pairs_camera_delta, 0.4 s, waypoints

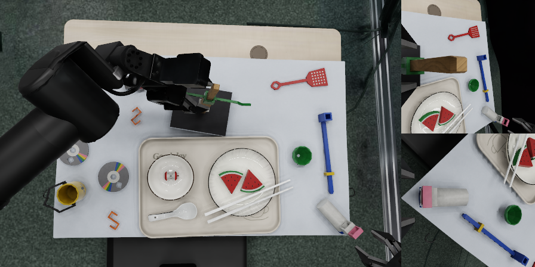R 416 273 787, -37 -31 87, 74 -67 8, 50. L 4 -78 649, 64 16 75, -16 98 -7, 43. Camera 867, 8 -6 -100

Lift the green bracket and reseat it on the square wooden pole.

R: position x=+0 y=+0 z=+0 rotation rx=+0.0 ry=-0.1 rz=+0.1 grip=-1 | L: position x=+11 y=+3 z=+12 rotation rx=+0.1 ry=-0.6 rz=-0.1 grip=-1
